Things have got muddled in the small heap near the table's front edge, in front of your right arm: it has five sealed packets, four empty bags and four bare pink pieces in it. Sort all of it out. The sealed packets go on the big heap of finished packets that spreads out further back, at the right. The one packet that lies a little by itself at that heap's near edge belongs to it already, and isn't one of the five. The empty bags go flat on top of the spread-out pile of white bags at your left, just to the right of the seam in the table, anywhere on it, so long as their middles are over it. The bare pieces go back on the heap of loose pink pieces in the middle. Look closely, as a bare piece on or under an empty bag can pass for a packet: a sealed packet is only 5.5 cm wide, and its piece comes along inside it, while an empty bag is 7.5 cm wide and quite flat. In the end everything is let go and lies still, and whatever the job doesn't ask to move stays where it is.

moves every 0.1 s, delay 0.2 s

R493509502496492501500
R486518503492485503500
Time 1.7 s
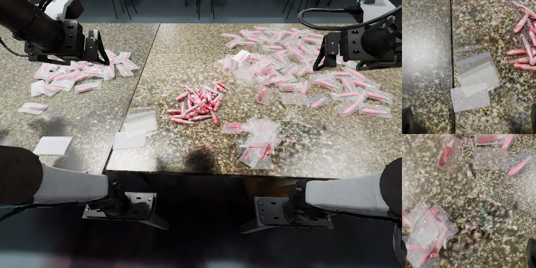C556 R581561338503588548600499495098 L429559345503587550600500494098

R476525502487470503500
R466526500486458504500
R462522499486450503500
R462516498488446502500
R465514499493445499500
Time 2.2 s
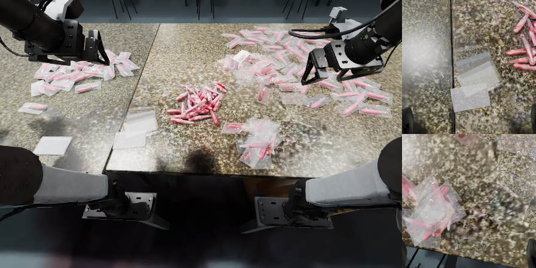C556 R575571337489595528598505521098 L429559345503587549600500494098

R477505503501460499500
R487497503505476500500
R494494502504488501500
R495494502503493502500
R495494502503496502500
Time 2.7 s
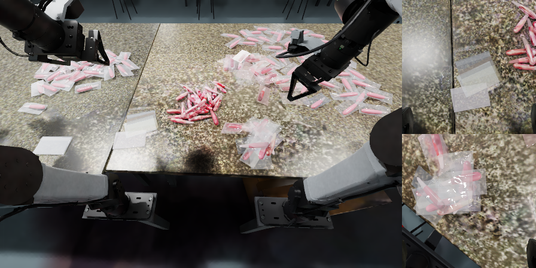C556 R566578336481598509576509564098 L429559345503587549600500494098

R495494502503497502500
R496494502502498502500
R497495502
R498496502
R499498501
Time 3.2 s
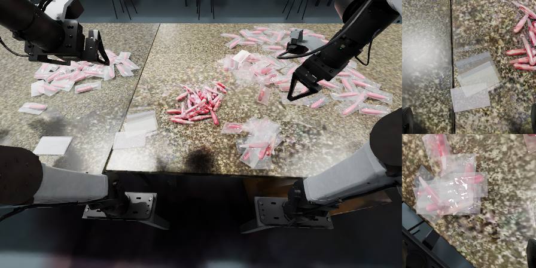C556 R565577336479597509573509567098 L429559345503587549600500494098

hold
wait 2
R486510483501503500492
R472521467502505500492
R466526467506518499495
R471524479510531497500
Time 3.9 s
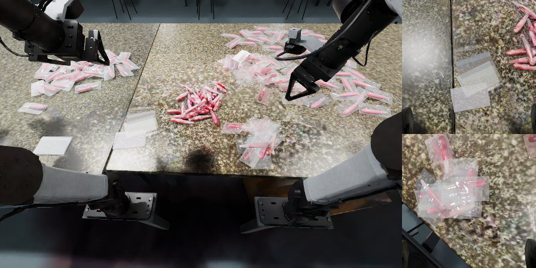C556 R560579333478597511572508569092 L429559345503587549600500494098

R479526491509542495500
R486529494507549494500
R494529498507556491500
R500526502509560488500
R505523505513564485500
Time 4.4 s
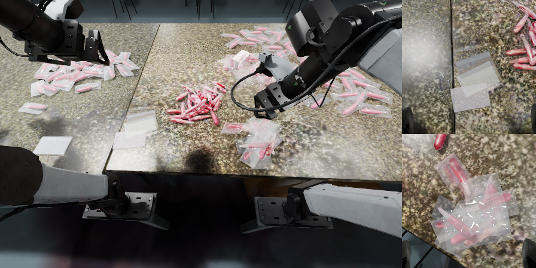C556 R544586328486594531588497548091 L429559345503587549600500494098

R508523508517565482500
R511521505519566481500
R512515504523565481500
R508506504527557486500
R503501504529550490500
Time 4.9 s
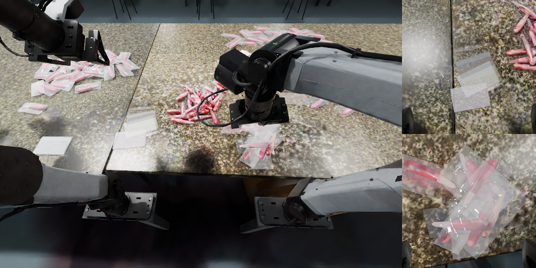C556 R541599324538588528592467479091 L429559345503587549600500494098

R502499502525539495500
R501499503522530497500
R502497504517518499500
R503497506513510499500
R503496507509505498500
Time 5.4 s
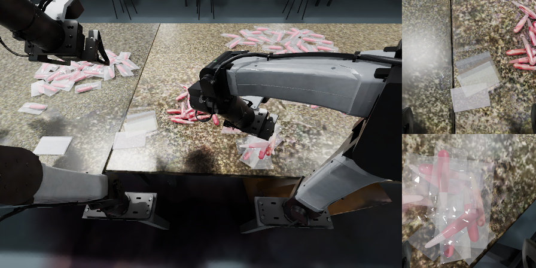C556 R540601322559578522568467435091 L429559345503587549600500494098

R504496507507503497500
R503496507506501497500
R503497507505500497500
R503498506504500497500
R502499504503500498500
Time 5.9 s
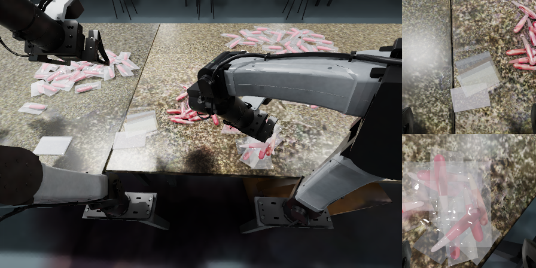C556 R541600322560577523565470430091 L429559345503587549600500494098

R502499502
R501500501
hold
hold
hold
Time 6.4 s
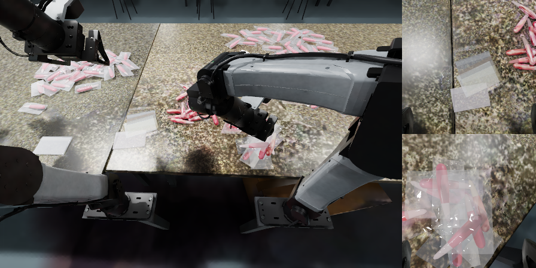C556 R541599323561575525565471429091 L429559345503587549600500494098

R522513499496504498500
R544524500493508496500
R547534504491504497500
R536535509492496501500
R521528509494491502500
R516521505495491500500
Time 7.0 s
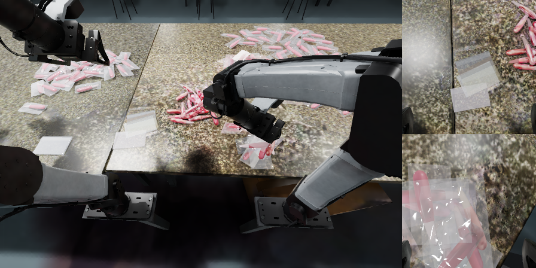C556 R552611327562576518559470425091 L429559345503587549600500494098

R510513501496493499500
R509509499497495499500
R508507498498497499500
R508507497
R507506498
